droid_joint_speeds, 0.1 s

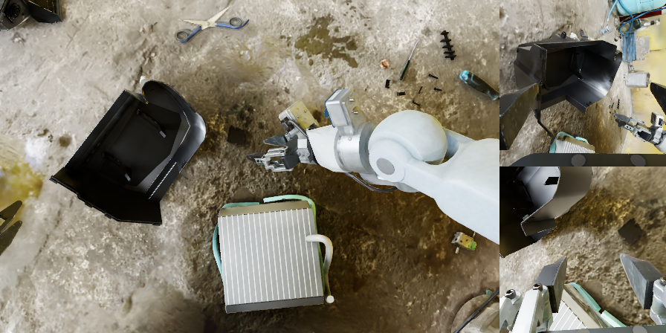R joints 2 42 -77 87 86 -25 -11, 443 -90 178, 13 57 -81, 65 -67 -37, 54. L joints -26 -42 162 -111 165 -32 83, 320 297 268, 80 -41 -44, 28 -39 87, 100. Camera 306 8 878, 14 -11 -98, -1 -99 11

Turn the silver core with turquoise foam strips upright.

[-0.04, -0.10, -0.08, -0.32, 0.05, -0.11, -0.66, 0.42, 0.00, 0.00, 0.00, 0.00, 0.00, 0.00, 0.00, 0.00]
